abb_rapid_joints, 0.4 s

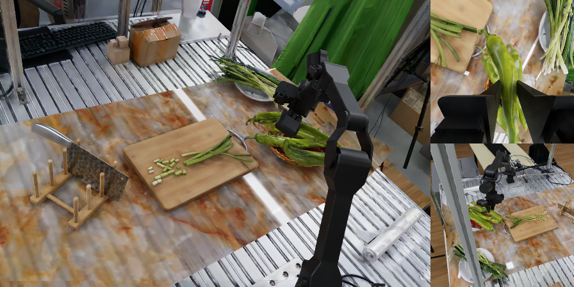R joints -35 130 125 -64 -5 -65, 435 -294 144, 34 -14 -93, 45 -84 29, 21. Camera -28 479 804, 48 -53 -69, -55 -80 23
MoveAbsJ [-35.5,130.1,124.7,-63.8,-4.6,-64.9], vmax, fine, tool0;
g_MoveTo 21.1;

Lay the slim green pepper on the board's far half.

MoveAbsJ [-24.8,132.6,123.9,-56.8,-10.3,-72.6], vmax, fine, tool0;
g_MoveTo 15.3;
